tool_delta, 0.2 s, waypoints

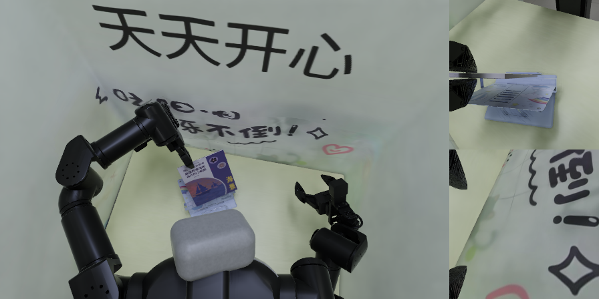R 289 1038 330, -23 57 79, 96 1 28, 92. L -146 1026 379, 37 84 -39, -30 51 81, 6. Camera 1286, -2 92 40, 100 2 0

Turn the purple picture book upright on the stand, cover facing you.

L507503496500505501494
